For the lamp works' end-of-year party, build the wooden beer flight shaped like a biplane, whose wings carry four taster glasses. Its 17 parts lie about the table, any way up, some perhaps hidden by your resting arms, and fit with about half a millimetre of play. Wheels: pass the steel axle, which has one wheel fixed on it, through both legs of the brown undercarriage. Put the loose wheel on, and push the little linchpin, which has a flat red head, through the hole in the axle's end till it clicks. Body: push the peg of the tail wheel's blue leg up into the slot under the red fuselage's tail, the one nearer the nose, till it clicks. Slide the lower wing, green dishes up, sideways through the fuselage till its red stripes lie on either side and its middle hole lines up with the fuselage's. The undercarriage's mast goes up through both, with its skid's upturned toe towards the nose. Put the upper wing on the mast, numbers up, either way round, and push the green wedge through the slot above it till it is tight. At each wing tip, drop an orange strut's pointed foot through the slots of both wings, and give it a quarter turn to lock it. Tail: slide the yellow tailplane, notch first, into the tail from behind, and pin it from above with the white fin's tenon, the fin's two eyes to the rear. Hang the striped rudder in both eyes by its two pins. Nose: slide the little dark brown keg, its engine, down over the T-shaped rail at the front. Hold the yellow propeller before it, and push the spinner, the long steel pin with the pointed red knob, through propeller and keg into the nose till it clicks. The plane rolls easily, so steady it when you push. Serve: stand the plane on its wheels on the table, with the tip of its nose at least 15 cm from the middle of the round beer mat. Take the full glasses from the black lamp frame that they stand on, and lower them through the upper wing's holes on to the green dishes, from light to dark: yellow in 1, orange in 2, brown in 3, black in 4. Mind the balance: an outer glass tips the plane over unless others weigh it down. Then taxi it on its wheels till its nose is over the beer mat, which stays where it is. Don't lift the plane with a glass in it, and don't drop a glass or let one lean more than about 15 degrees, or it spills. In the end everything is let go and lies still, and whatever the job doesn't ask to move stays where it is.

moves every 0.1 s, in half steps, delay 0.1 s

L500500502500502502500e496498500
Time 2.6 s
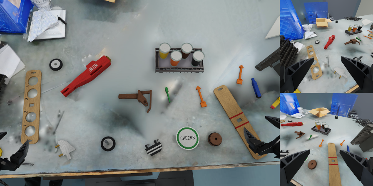C570 R600699294467558574590497543089e600668171 L396696285527557578594502466090e415701179

L499498508500504506500e486492503
L499496516497508514500e472484506
L500494524497514520500e457472509
L502494532496520528500e445462514
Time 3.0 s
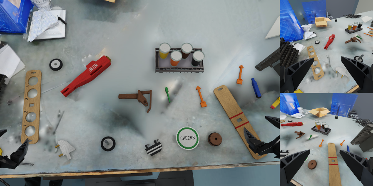C570 R600699294467558574590497543089e600668171 L396695288526560576592510461090e410698181

L507494541494524532500e436454520
L513492547494528536500e430444529
L520492554493534538500e427436537
L528494560493538542500e427428547
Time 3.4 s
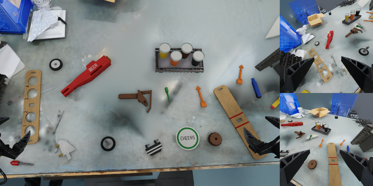C570 R600699294467558574590497543089e600668171 L398694297525568569577529443090e398688186

L538498565495540544500e428420555
L552504566495544544500e435416566
L564510565493548542500e442412578
L574516561493552542500e452412587
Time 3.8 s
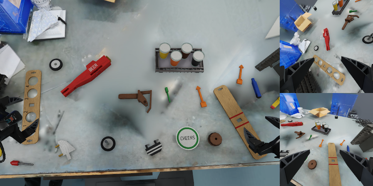C570 R600699294467558574590497543089e600668171 L408694311522577559544546423090e385672199

L584524558495554540500e463412596
L595532551493556538500e475414603
L602542539492556534500e487420607
L606548529494556532500e501428608
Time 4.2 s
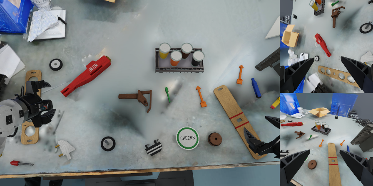C570 R600699294467558574590497543089e600668171 L426699322522585549498550413090e379655219

L609558518492556528500e510436609
L606556507492554526500e521440606
L602554499492552524500e529448602
L597558487491550519500e536458595
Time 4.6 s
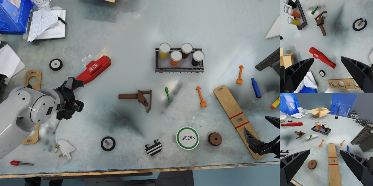C570 R600699294467558574590497543089e600668171 L448710324522591536457542420090e382643239

L588558480491544515500e538466583
L574554475491538513500e537474571
L562546474493534512500e536480561
L548538477493528508500e531484546
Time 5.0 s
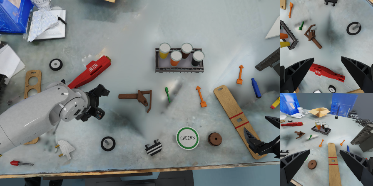C570 R600699294467558574590497543089e600668171 L463720319522594524433533434090e389637254

L533528480496520506500e524490534
L519516489498510504500e515494521
L508508495e507498509
L504504498
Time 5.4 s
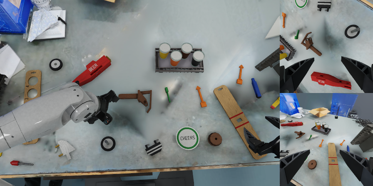C570 R600699294467558574590497543089e600668171 L468724317522596520426530440090e393636259

hold
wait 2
L504504504500504500500e506498506
L513512517502510504500e520492523
L528522532507518511500e541486547
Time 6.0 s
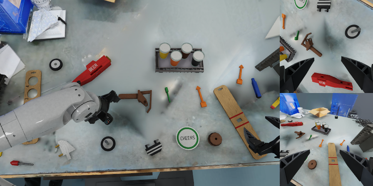C570 R600699294467558574590497543089e600668171 L469725318521596520424529442090e396634263

L545534543509528513500e564482565
L561544546509536515500e585480576
L573550547511542517500e601484577
L586552538513546517500e613490574
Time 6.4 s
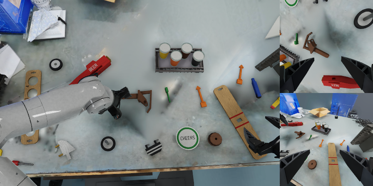C570 R600699294467558574590497543089e600668171 L481732328518596523410525465090e410632275

L590552528511546517500e618494562
L591550518509544515500e615500550
L583542512509538513500e602504537
L564534502505530510500e579506523
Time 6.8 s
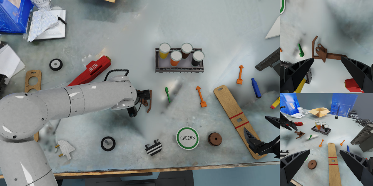C570 R600699294467558574590497543089e600668171 L499742333516595525402518495090e430631285

L540520499502520506500e549504513
L516510501502508502500e520502505
hold
hold
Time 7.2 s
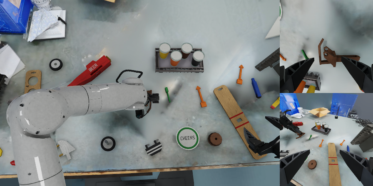C570 R600699294467558574590497543089e600668171 L504744333516595525401515504090e438631287

hold
hold
L502510504500500500494
L506520506500500500494
L504516504
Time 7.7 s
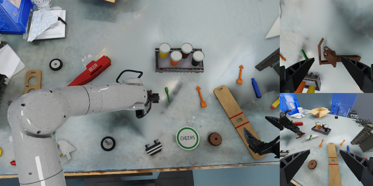C570 R600699294467558574590497543089e600668171 L504746334516595525401515504086e439632288

L504516504
L503518508e524500504
L502518504e524496502
L500512506
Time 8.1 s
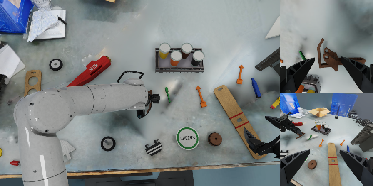C570 R600699294467558574590497543089e600668171 L505750334516596525401515504086e442634289

L501512508
L504516504
L502512502
L500506502e520490499
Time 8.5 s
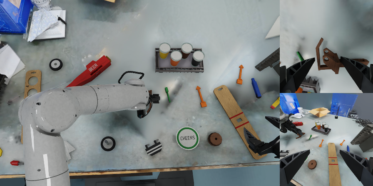C570 R600699294467558574590497543089e600668171 L506752335516595525401515504086e445635289

L500504502e522486498
L500500506
L500500506
hold
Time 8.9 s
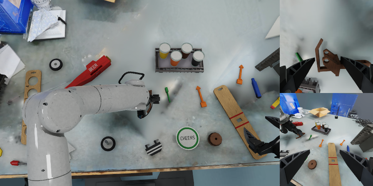C570 R600699294467558574590497543089e600668171 L506753336516595525401515504086e447634289

hold
L500500500500500500460
L500500500500500500460
L500500500500500500460
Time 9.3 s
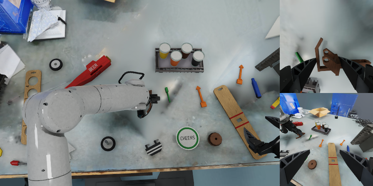C570 R600699294467558574590497543089e600668171 L506753336516595525401515504062e447634289

L500500500500500500460
L500500500500500500460
L500500500500500500460
L500492500
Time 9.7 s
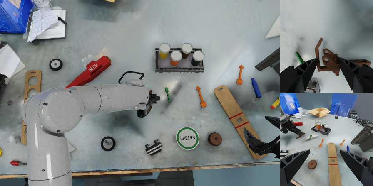C570 R600699294467558574590497543089e600668171 L506753336516595525401515504062e447633289

L500484500
L500476502e507476492
L500474502e507474492
L500476502
L500478500
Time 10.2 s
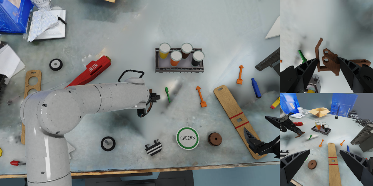C570 R600699294467558574590497543089e600668171 L506749336516595525401515504062e448630288

L500484500
L500492502
hold
hold
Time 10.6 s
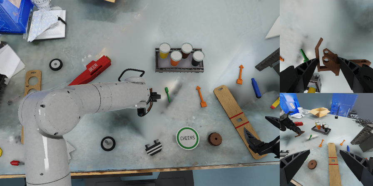C570 R600699294467558574590497543089e600668171 L506747336516595526401515504062e447628287

L498496502e496498500
L497492508504502498490e494496498
L495488518508506499490e490494497
L490484525512510499490e486492497
L488478533514512497490e480490495
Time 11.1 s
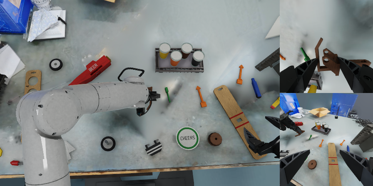C570 R600699294467558574590497543089e600668171 L505746338518594529402516509062e446628287

L487474537518514495490e476488492
L485468539520516495490e475486490
L486464535520520497490e471484490
L486460535522524496490e467482488
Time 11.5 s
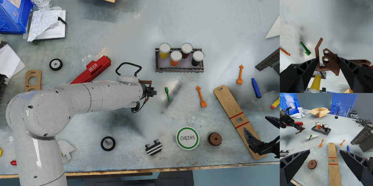C570 R600699294467558574590497543089e600668171 L503740346525589539404516525062e441625285

L488458531522528496490e465482486
L486456523522530496490e463482483
L491454515522532496490e461482481
L490456503522534498490e459482479
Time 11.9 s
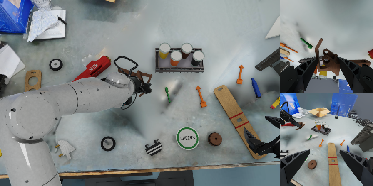C570 R600699294467558574590497543089e600668171 L502731350538581545414513549062e434622282

L490456493520538497490e457482477
L491460481518540497490e458482475
L490462473518540499490e458484473
L489468459516542501490e458486473
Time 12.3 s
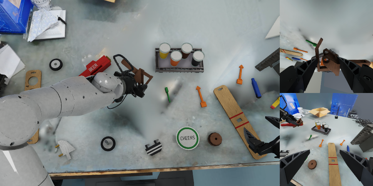C570 R600699294467558574590497543089e600668171 L501724346552574542433505574062e426619278

L487472449514544501490e458486471
L484478441512544503490e458488471
L478484436510544505490e460490469
L475490430508544505490e462492469
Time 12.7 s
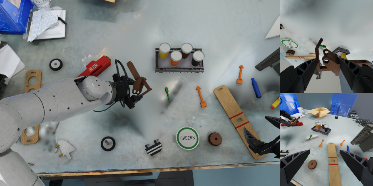C570 R600699294467558574590497543089e600668171 L499720333563573528462497592062e418617272

L471494428506542506490e464494469
L469498428505540508490e464496469
L467500430506538506490e466496470
L465504429503536508490e470498472
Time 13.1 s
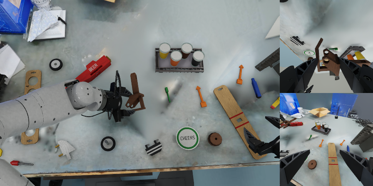C570 R600699294467558574590497543089e600668171 L492721317564576511493492599062e411616267

L460506435503534510490e472498474
L462506441503532508490e474500474
L464506447501528508490e477502478
L467506454501522508490e481502481
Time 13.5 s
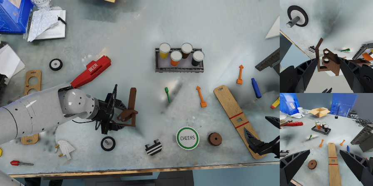C570 R600699294467558574590497543089e600668171 L484723304559581497518491598062e406616262

L472506464502520506490e483500483
L476504470502516504490e487502487
L483502481502510504490e491500489
L491500489500506502490e494500494
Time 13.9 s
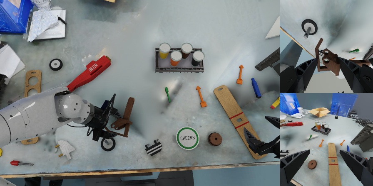C570 R600699294467558574590497543089e600668171 L479724297555583491529492595062e403616260

L496500498e496502498
hold
hold
hold
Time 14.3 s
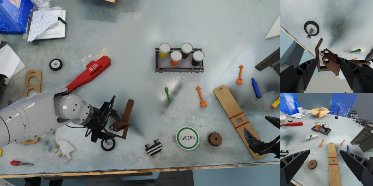C570 R600699294467558574590497543089e600668171 L478725297554583490530492595062e403616259

hold
L499502490502508502490e500500500
L492512465505528512490e506498504
L482520441506550524490e511498511
L468526438510562533490e517496517
L461524453514562535490e519496517
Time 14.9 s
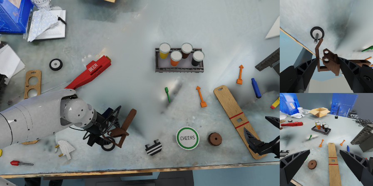C570 R600699294467558574590497543089e600668171 L473728288535591480560494580062e404616261

L464516471512552531490e517498515
L477508486509534519490e511498511
L492504493504512506490e506498504
L498502496
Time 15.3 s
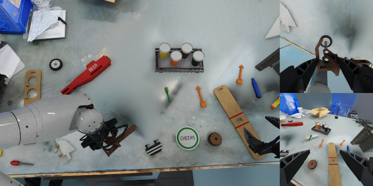C570 R600699294467558574590497543089e600668171 L468731284517597480578500562062e407616263

hold
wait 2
L500504500
L500508500
L498506498
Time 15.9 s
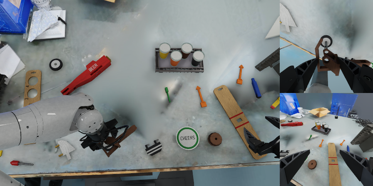C570 R600699294467558574590497543089e600668171 L468731284517597480578500562062e407616263

L498508500
L498508500
L498508500
L498508500
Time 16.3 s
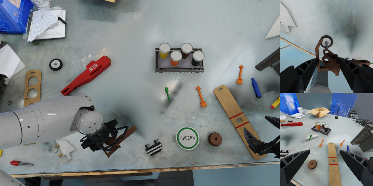C570 R600699294467558574590497543089e600668171 L468732284517597480578500562062e407616264

L498508500
L498508500
L500506502
L500506502
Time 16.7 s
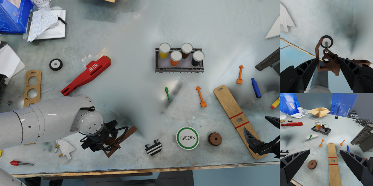C570 R600699294467558574590497543089e600668171 L468734283516597480578500562062e407617264

L500506502
L498504500
L498504502
L500506502
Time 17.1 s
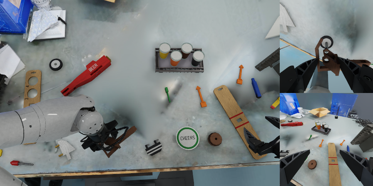C570 R600699294467558574590497543089e600668171 L468734284516597480578500562062e408617265

L500506500
L500506500
L500506500
L498506500
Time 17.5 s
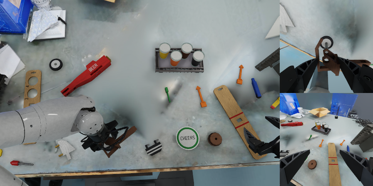C570 R600699294467558574590497543089e600668171 L468735284516597480578500562062e408618266

L498506502
L500506500
L500506500
hold
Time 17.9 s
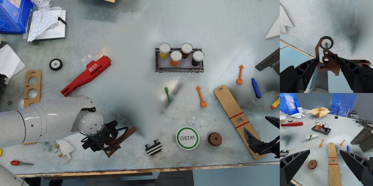C570 R600699294467558574590497543089e600668171 L468736284516597480578500562062e408618266

hold
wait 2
L500508500
L500514500
L498518500
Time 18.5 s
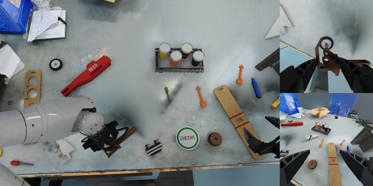C570 R600699294467558574590497543089e600668171 L468738284516597480578500562062e408619267

L498518500
L500518500
L500518500
L500518498
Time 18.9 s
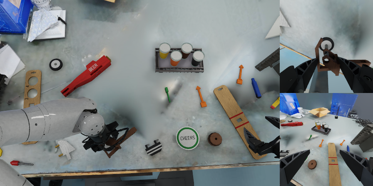C570 R600699294467558574590497543089e600668171 L468741284516597480578500562062e409621269

L498518498
L498518498
L500516500
L500512500
